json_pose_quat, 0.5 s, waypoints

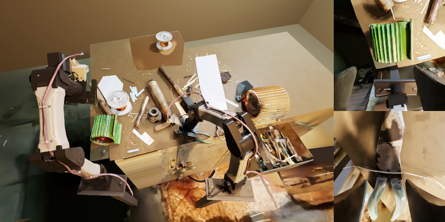R 273 -127 174, -4 23 -97, 99 -12 -7, 58. L 275 358 455, 45 0 -89, 1 -100 1, 87. Camera -149 -11 1064, 54 2 -84, 4 -100 0
{"right": {"position": [0.273, -0.127, 0.174], "rotation": [0.102, -0.748, -0.654, -0.061], "gripper": 0.058}, "left": {"position": [0.275, 0.358, 0.455], "rotation": [0.003, 0.972, 0.006, 0.233], "gripper": 0.087}}

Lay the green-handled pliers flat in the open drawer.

{"right": {"rotation": [0.101, -0.748, -0.653, -0.064], "gripper": 0.000}, "left": {"rotation": [0.003, 0.972, 0.006, 0.234]}}
